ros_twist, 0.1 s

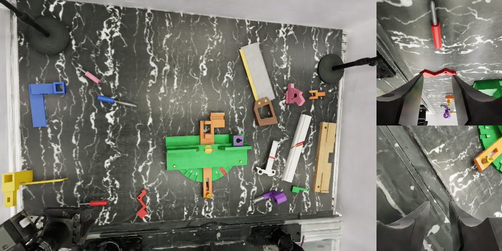R 15 -16 79, 68 50 -54, 73 -52 44, 27. L 158 348 91, 3 -14 -99, 100 -7 4, 38. Camera 458 179 723, -6 -18 -98, 2 -98 18

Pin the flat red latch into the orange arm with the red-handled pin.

right_twist: {linear: {x: 0.000, y: 0.000, z: 0.000}, angular: {x: 0.00, y: 0.00, z: 0.00}}
right_gripper: {position: 0.027}
left_twist: {linear: {x: -0.003, y: 0.036, z: -0.035}, angular: {x: -0.09, y: 0.09, z: 0.13}}
left_gripper: {position: 0.039}
